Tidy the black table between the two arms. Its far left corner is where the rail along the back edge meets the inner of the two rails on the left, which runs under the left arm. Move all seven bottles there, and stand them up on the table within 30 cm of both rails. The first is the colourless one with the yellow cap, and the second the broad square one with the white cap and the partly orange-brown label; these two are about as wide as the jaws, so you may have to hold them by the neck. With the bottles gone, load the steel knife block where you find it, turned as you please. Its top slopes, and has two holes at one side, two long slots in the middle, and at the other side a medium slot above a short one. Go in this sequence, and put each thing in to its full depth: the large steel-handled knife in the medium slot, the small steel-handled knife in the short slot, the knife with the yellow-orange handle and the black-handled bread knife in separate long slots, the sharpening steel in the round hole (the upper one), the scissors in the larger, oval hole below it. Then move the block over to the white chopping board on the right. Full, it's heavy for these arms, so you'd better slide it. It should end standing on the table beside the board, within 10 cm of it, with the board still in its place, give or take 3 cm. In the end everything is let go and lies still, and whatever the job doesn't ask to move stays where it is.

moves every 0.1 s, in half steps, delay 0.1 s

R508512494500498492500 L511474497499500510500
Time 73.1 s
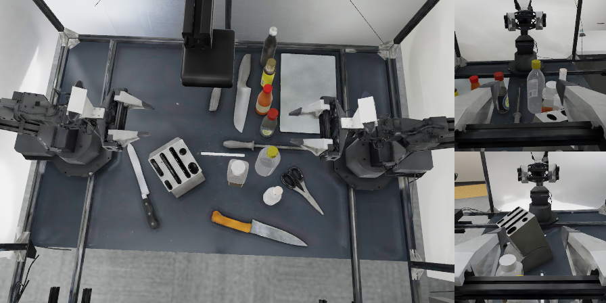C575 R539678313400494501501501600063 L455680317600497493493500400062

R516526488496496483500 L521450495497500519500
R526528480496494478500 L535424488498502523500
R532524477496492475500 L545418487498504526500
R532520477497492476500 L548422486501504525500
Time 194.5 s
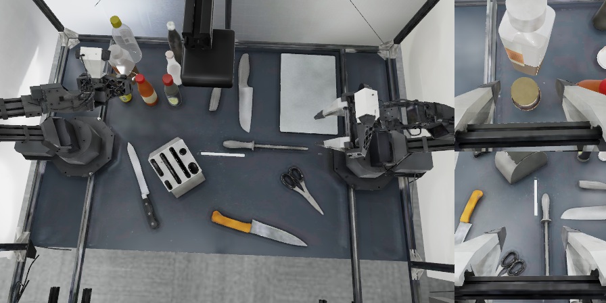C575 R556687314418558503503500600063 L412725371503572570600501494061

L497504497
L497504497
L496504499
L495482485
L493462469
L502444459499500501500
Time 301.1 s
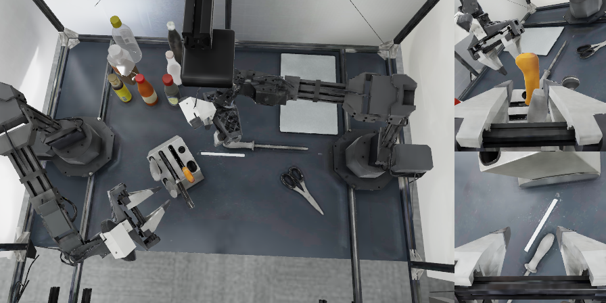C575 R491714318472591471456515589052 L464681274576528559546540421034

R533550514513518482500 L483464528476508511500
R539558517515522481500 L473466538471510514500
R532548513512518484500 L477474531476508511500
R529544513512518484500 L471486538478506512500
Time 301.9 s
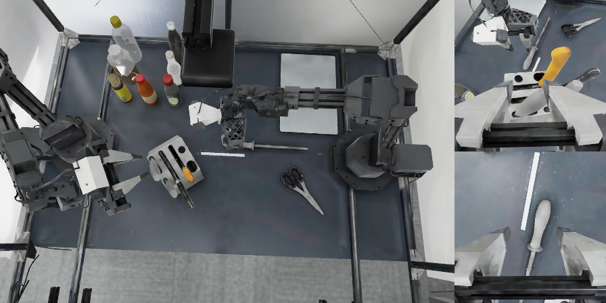C575 R501729323486598488484510598052 L454670288574555538535517408035

R522540506512516475500 L463510547481510515505
R514530505512514475500 L469516542484510515522
R507520504512512478500 L475522537488510513522
R506516503510512480500 L480524531491510513512
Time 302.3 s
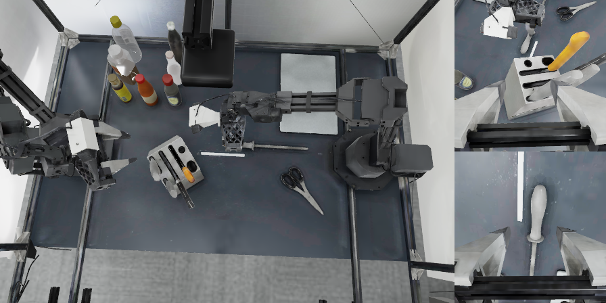C575 R504734325497600493496507600052 L448670297571564528531507405049

R503512503508508485500 L488520516495508509500
R503518500507502490500 L497518503499504507500
R501524501505500494500 L504514493503504506500
R500526500504500496500 L507512490506504505500
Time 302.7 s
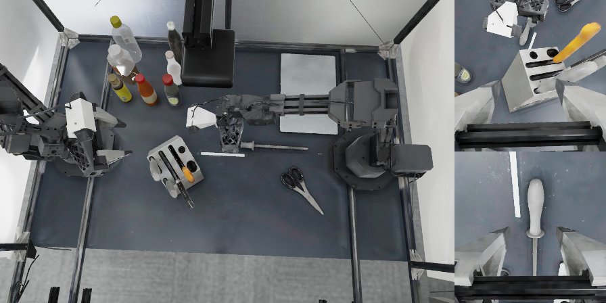C575 R505736325506600497503503600052 L444671302570569521528501404061

R503528500504500496500 L508512491507502504500
R503528500504500496500 L507512490506502505500
R504528498504500496500 L507512490507502504500
R508528500505500494500 L507508493506502503500
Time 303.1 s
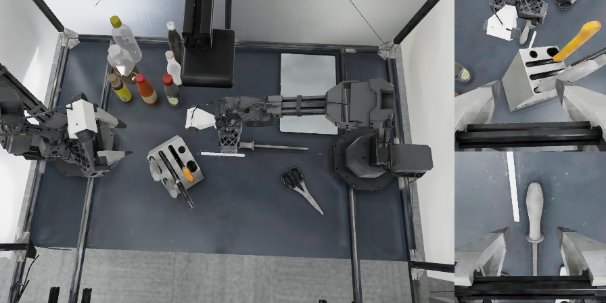C575 R504738325506600497505502600052 L444672302569569521527502404061

R510526498505500494500 L504506493
R508520497503498494500 L501504496
R507516498
R507514498
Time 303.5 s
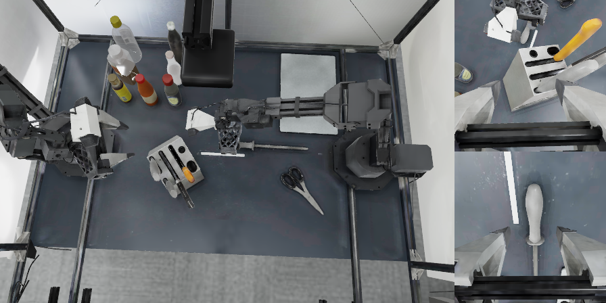C575 R505740325507600498506502600052 L445673302568570522527504404061

R507514498
R507512498
R506510500
R504506498
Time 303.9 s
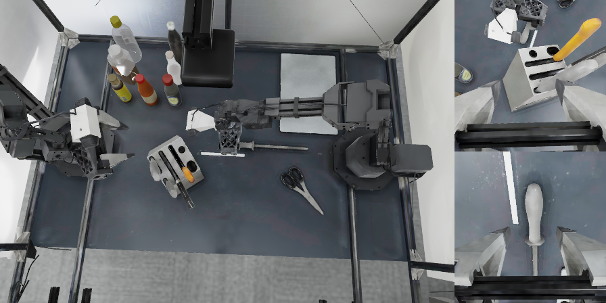C575 R505742325508600498505501600052 L445673301569569522527504404061

hold
hold
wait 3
R500518500
R501534501
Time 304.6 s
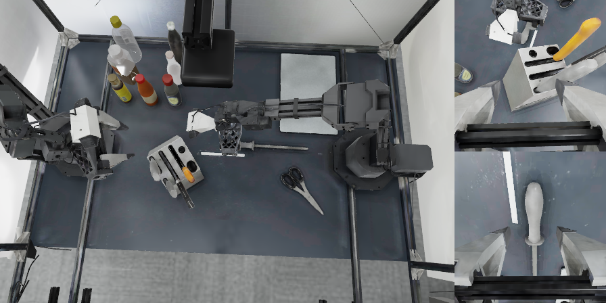C575 R506742325509600499505501600052 L445673301569569522526504404061

R501548501
R501550501
R500542503501502501500
R500532503
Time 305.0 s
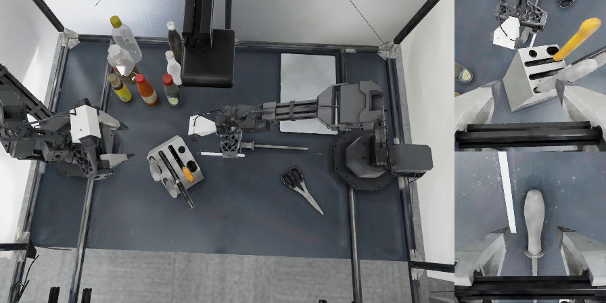C575 R506750325509600499504501600052 L445673301569569522526504404061

R499526501
R499524501
R499520501
R499518501
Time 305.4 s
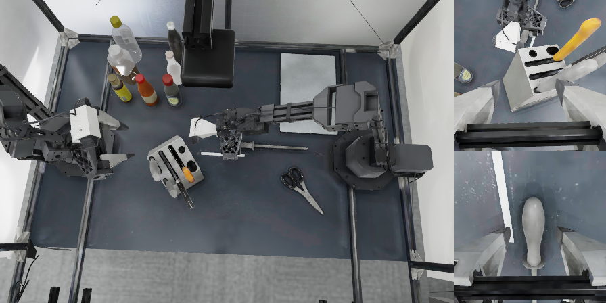C575 R506755325509600499505500600052 L445673301569569522526504404061

R499516501
R497514500
R499514501
R499508501
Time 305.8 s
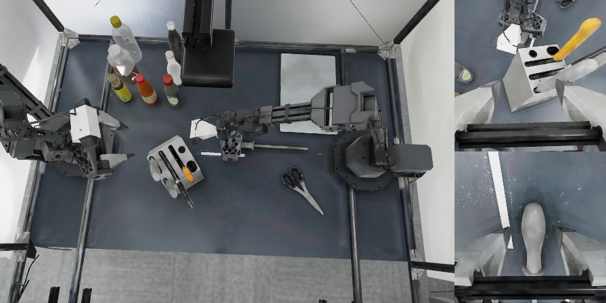C575 R506757325509600499505500600052 L445673301569569522526504404061

hold
hold
hold
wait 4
R500500500500500500460
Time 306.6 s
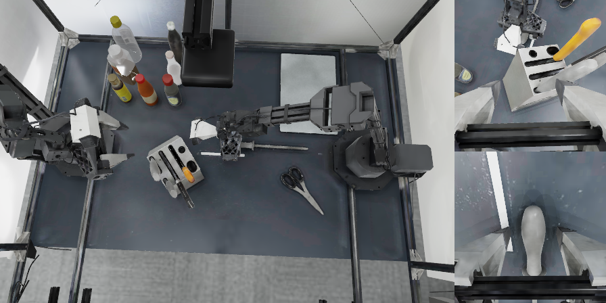C575 R506758325509600500505500600052 L445673301569569522526504404061

R500500500500500500460
R500500500500500500462
R500500500500500500475
R500500500500500500475
